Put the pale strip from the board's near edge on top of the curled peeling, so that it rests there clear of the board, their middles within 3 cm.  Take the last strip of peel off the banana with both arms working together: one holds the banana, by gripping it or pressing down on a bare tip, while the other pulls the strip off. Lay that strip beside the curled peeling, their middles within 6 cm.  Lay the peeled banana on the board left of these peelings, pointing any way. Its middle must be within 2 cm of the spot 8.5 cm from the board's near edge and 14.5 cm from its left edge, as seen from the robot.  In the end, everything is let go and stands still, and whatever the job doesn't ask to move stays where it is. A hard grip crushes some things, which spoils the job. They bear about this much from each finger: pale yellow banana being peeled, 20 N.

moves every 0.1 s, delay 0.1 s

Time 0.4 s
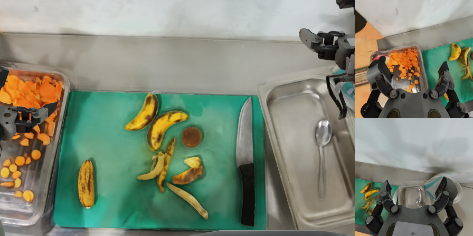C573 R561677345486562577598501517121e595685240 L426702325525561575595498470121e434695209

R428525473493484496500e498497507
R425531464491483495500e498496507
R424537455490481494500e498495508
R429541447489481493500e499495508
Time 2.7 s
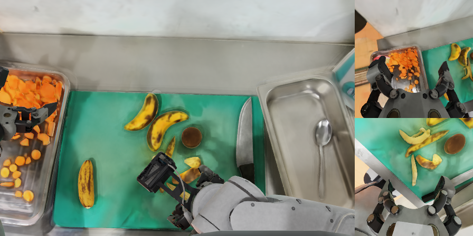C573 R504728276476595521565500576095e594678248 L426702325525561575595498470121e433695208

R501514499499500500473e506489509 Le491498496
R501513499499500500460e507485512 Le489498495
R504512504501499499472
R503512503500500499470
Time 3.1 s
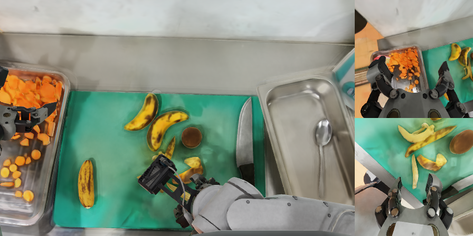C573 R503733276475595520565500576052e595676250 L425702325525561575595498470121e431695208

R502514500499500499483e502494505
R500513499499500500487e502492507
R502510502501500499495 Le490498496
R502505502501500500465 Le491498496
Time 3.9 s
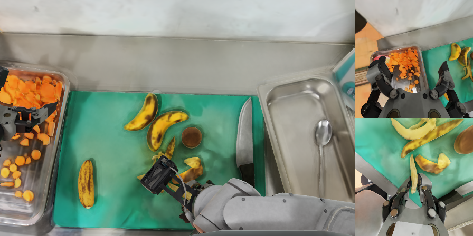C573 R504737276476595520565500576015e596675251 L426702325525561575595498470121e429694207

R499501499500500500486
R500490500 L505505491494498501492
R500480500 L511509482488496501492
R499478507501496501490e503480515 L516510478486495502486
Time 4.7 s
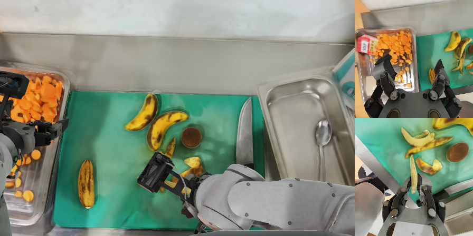C573 R504730279471595513545502589015e598666257 L434710311514583554599493485095e418690206

R503498517501483500490 L517510478486495502490e423466503
R503499518501484500490e501481511 L513513475485497504485e416453512
R502499517501483500490e499481512 L512514474484498504490
R504499519502483499490 L512511477485497504486
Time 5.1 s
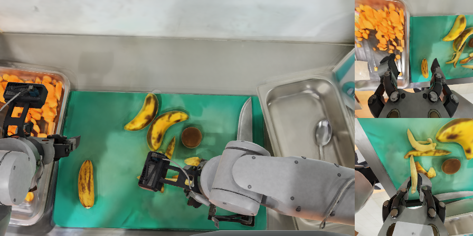C573 R504730285469595505521501598015e598661260 L440716301509593535600492495078e398677212

R502499518501483499490 L512510478486496504490e461455535
R501500516500483499490 L510509480487497504487e471459534
R501499516501483500490 L508508483488497503492
R500500514501483500490 L508507486489497502489
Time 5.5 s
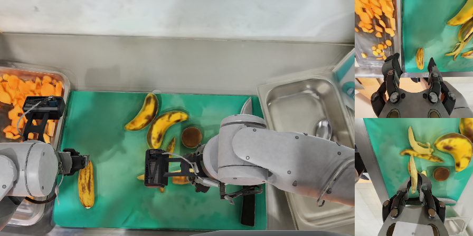C573 R504730289468595498498501600015e596658263 L445719293505598519600495501064e387664222

R501501513501484500490 L508506487491497502493
R500501509501490500490 L503503493495498502500
R501504508500497500490 L503503494496499501495
R500506506500499500490 L503503494495498501495e498489513
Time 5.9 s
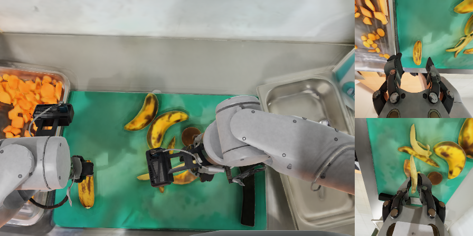C573 R505731293468595494482501598015e594656265 L447722288503600509600497505057e386659229

R501506506 L504503494495498501500e499489513
R500506501 L501502497497499501500
R500507500 L502502497497499501500
R500507500 L503502496497499501500
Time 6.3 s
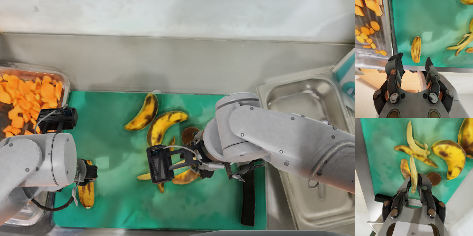C573 R505733294469595494482500598015e594657265 L448723285501600503600498507054e386656233

R500505500 L503500498
R500504500 L502500498498499500495
R500505499 L503501497497498500495
R500504499 L502501498
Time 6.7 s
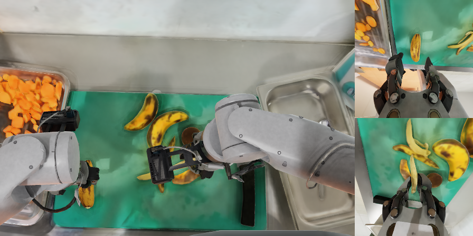C573 R505735294469595494482500598015e593657264 L449724284502600500600498508050e386656234

R500502500
hold
hold
hold
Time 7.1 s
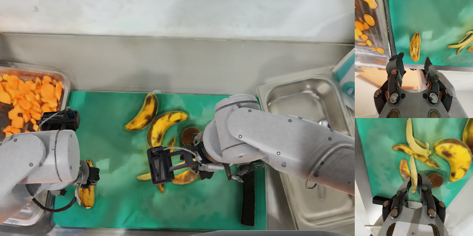C573 R505735294469595494482501598015e593658264 L450724284502600499600498508049e386656234

hold
R500500500500499500516 L501507500500500500500
R500500500500499500516 L501513499
R500500500500500500514 L501517497
L501516497e500498502
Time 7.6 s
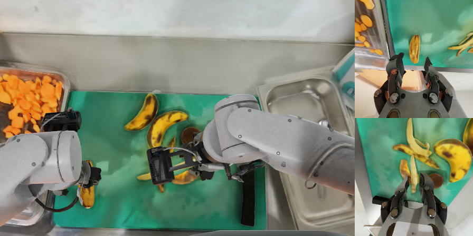C573 R505735294469595493482501598030e593657265 L450728284503600499600497508049e387657234

R498490499 L501514498500500500495e499495504
R497480499 L498511499500500501495
R487478496500502505516 L498509500
R479483494500504509516 L500509499
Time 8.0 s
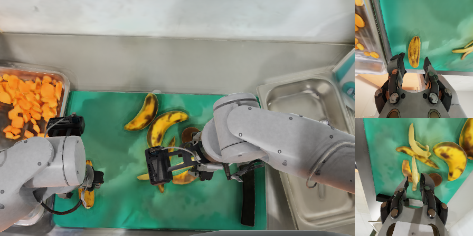C573 R501729293465593494484500599039e594657264 L450733284502600499600498509045e387657235

R476489489499505511525 L500508499
R476491488499505511516 L500506499e499495503
R476492487499504510524 L500503499500501500495e498493504
R476492487499504510517 L497501501500500501495
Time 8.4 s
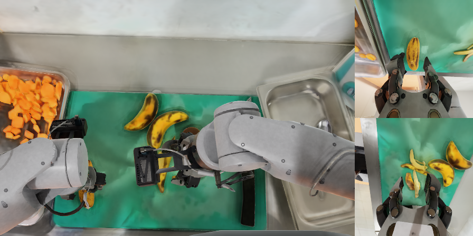C573 R493726290453588496491499600064e594659263 L451735283503600498600498508043e387657235

R476492487498504510523 L498500501501500500490
R477492488498504510515 L499500501501500500490
R479493489499504509520 L499500500500500500490
R480493489499503508513 L499500500500500500490
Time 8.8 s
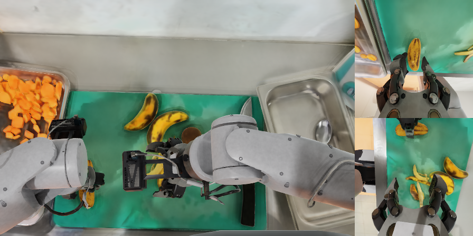C573 R483723286441581499497499600090e594663261 L451735283502600499600498508031e387657235

R482493489499503507516 L499500500500500500490
R483493491499503507510 L499500500500500500490
R485495491499502507513 L502493500500500499495
R487496493499502506508 L504485500500500497495
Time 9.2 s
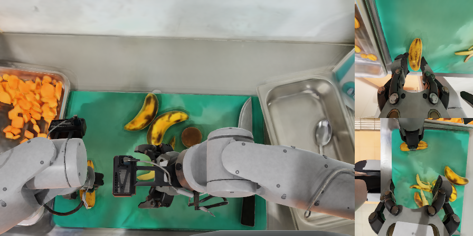C573 R477720283433575501502500600108e594666260 L451734283503600499600497508028e386656234

R489496494499502504510 L507486501501501490495
R490496494500501504506 L508490501501502485505e489492482
R492496495500501503506 L508495498500501483500e489492480
R494498496499501502500 L509495499501501483500
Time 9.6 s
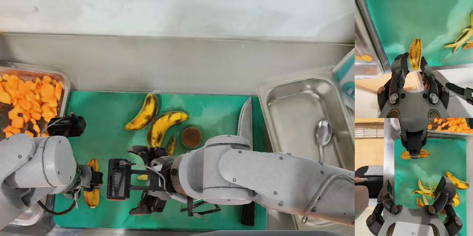C573 R473719282430571502504501600119e593668259 L456729283525597499597475504028e383654229

R496498497 L509495499500501483500
R498499498 L509496498500501483500
L509496500500500483500
L508496499500501483500
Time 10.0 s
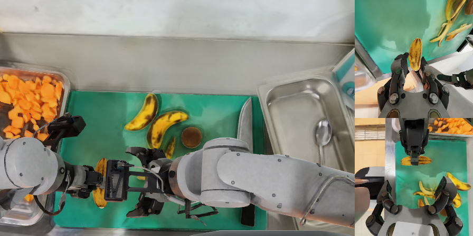C573 R472719281429571502504501600120e592668258 L460726282546589499589454502028e381652223

L508496499500501483500
L508496499500501483500
L508496499500501484500
L507497500499500486500
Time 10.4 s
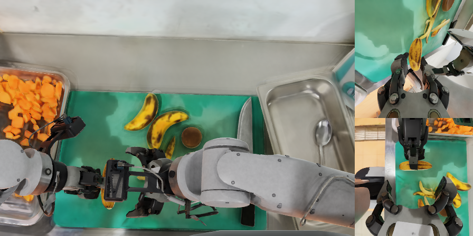C573 R472719281429571502505501600120e592668258 L465723282569573497573431499028e380653220

L506499500499500489500e503510494
L506499499500500491500e504511495
L506498499500500490500
L506497499500501491500
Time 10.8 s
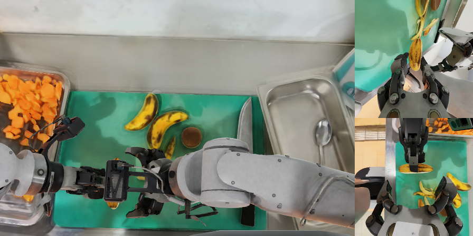C573 R472719281429571502504501600120e592668258 L467722282578562497562422498028e381655218

L505498500499501492500
L506498500500500492500
L503499500500500496500
hold
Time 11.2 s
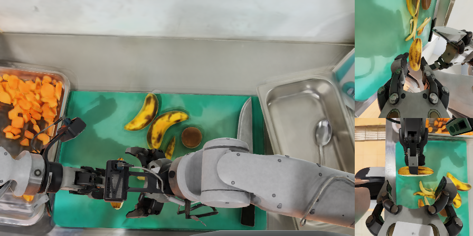C573 R472719281429571502504501600120e592668258 L469721281583556496556417498028e382657218

hold
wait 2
R494505500
R488510501
R488514501
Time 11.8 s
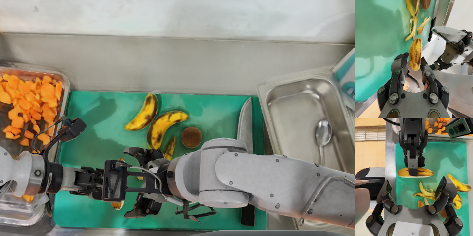C573 R470720281429570502504501600120e591669259 L469721282583556496556417498028e382657218

R489514501
R491512500
R492510500
R494508500
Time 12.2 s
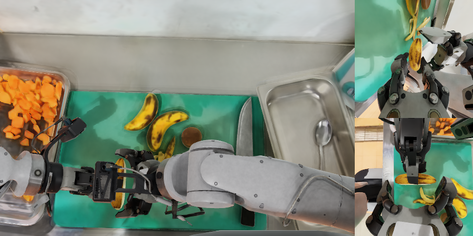C573 R465724281429570502504502600120e586671259 L469721282583556496556417498028e382657218

R496507501
R498505501500501500495
R500503501500501500495
R501502500500500499492
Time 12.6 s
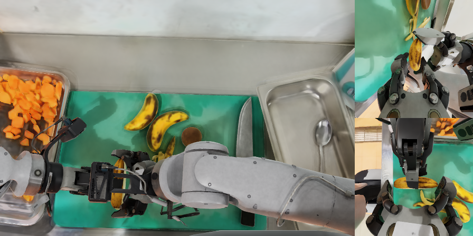C573 R464726281428570502505502600116e585671259 L469721282583556496556417498028e382657218

R501502501501500499492
R501501501501500500492
R501501500500500500492
R501501500500500499492
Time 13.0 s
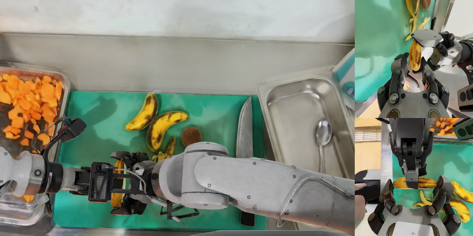C573 R464726282429570503505501600106e585672259 L469721282583556496556417498028e382657218

R501501500500500499492
R500500499500499500492
R500500499500499500492
R500500499500500500495
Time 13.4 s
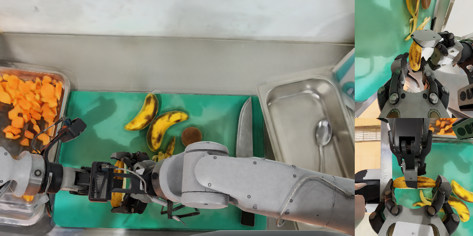C573 R464726282429570503505501600102e585671259 L469721281583556495556417498028e382657218

R500501499500500500495
R500501499500500500506 L497498501
L494496501
L487492501
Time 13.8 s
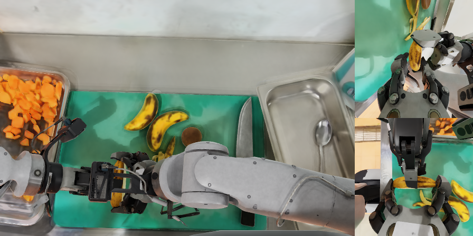C573 R464726282429570503505501600102e585671259 L468720282583556496556417498028e381655217

L482489501
L477487500501502502500
L475486499502503505500
L474486499502505507500
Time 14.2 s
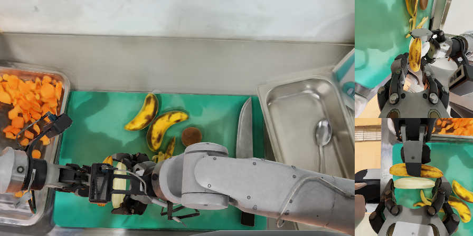C573 R464726281429570503505501600102e585671259 L460715283582558495557418496028e379650217

R500499502 L475485498503507507500
R500507501500500493500 L475484500504507507500
R501514501500500486500 L475485500504507507500
R498509501500499491500 L484491500502504505500
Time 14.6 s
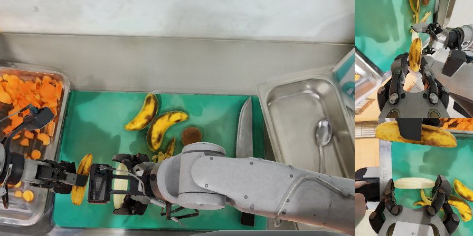C573 R465730281437578502505501600102e581671261 L450708283575565491564425485028e376643217

R497507502500499492500 L486493500502503504500
R500511502500500489500 L486493498501504504500
R498508502501500490500 L485492499502504505500
R498508501501500494500 L491496500501502503500
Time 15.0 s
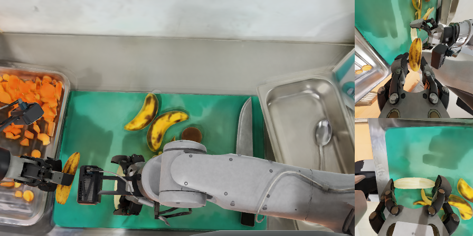C573 R465733281447585501504501600102e576670263 L446706283572569490567428481028e376639217

R499508502 L496499499
R500508502500500498500 L499501498
R500508501 L499501498
R500508500 L499501498
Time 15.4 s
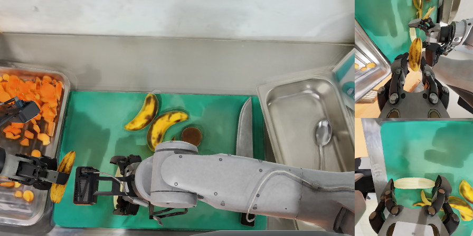C573 R465736281450586502504501600102e573670263 L445705283571570489567428480028e375638217

R500507500 L499501498
R500506501
R500505501
R500504501
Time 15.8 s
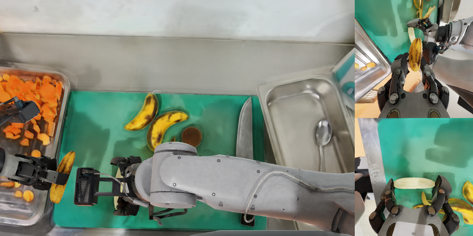C573 R465738281450586501504501600102e572670263 L445705282571570489567429481028e375638217

R500502501
hold
hold
R500500501500500500519
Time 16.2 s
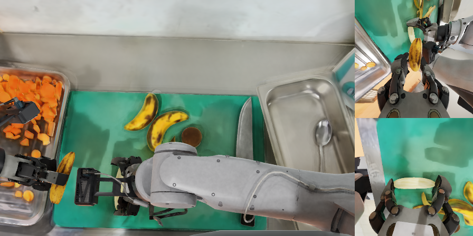C573 R465739281450586501504501600102e572670263 L445705282571570489567429481028e375638217

R500500500500500500519
R500500500500500500514
hold
R505489500
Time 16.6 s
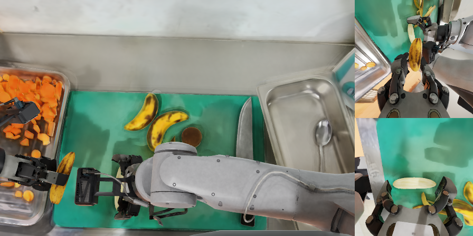C573 R465739281450586501504501600120e573670263 L445705282571570489567429481028e375638217

R510479500
R514472503
R517473504
R523478504501501502500
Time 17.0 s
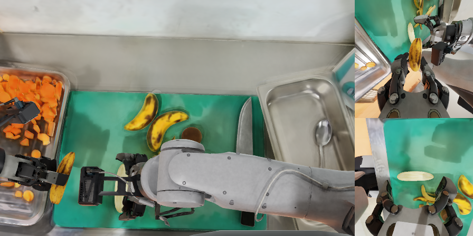C573 R470730281450586501504501600120e579668263 L445705282571570489567429481028e375638217

R527482505501502503500
R531488506500502503500 L511503500502503503500
R531491507501502503500 L521506500504506506500
R532494507501503503500 L530505500505509507500
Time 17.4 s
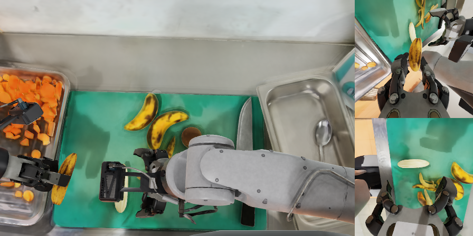C573 R480725282446584503506501600120e590665261 L448707282567574488570433477028e376641218

R532494506500503503500 L530505501505509507500
R533494505500502503500 L532504501505509506500e509517518
R533495505500502503500 L531505501505508507500e509515520
R533495505500502503500 L531505501506508507500
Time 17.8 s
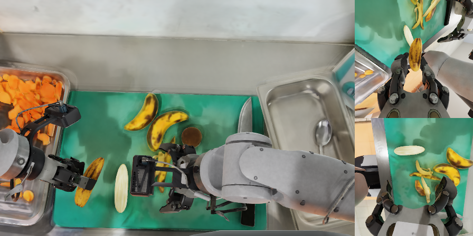C573 R492722284442581505508500600120e603663256 L459711281556582485574443465028e380649224

R532495505500503503500 L532505500506509507500
R532495505500503503500 L531505500505509507500
R533495504500502503500 L531505501505509507500
R533495505501502503500 L531505501505509507500e517508529
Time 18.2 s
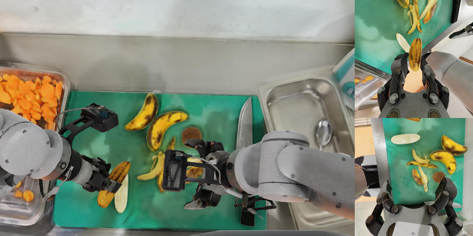C573 R506720286438578507511500599120e615659248 L472715280543589485575456452028e387656235

R533495505501503503500 L532505500505509507500e517504531
R533495505500503502500 L530505502506509508500
R533495505500503502500 L531506501506509507500
R532495505500502503500 L531506500505509507500
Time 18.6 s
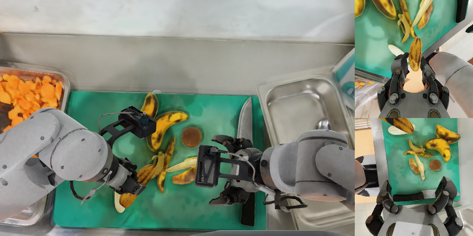C573 R516718288435576509514500599120e623655240 L482717280532594487574467441028e394658245

R532495505500502503500 L530506500504509508500e526496535
R533495506500503503500 L530506501505509508500e527491537
R533495506501503503500 L529506503506509508500
R534496506501503502500 L529506501505509508500
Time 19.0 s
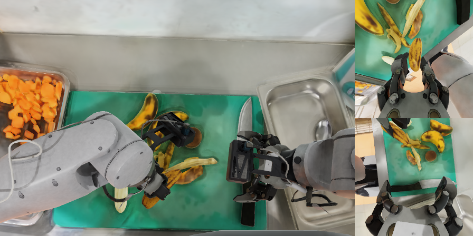C573 R529715289431572511516500599120e629650231 L494721279518598490569480430028e407658258

R534497506500503502500 L530506501505508508500
R531497506500503502500 L529507502505508508500e537486530
R529497506500503502500 L528507501505509508500e538481530
R526497505 L523508504506509508500
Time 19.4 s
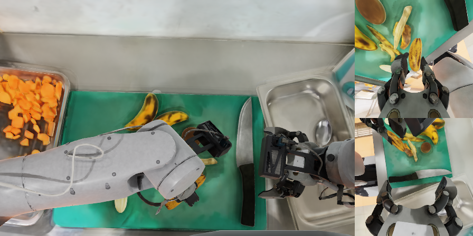C573 R540714291429569512518501598120e633646225 L505725278507600495562492422028e421657267

R525497505500502501500 L522510503506508508500
R521497504501502502500 L516513502503504505500
R518498504 L511513501e515489509
R512499501 L505510502e507485509
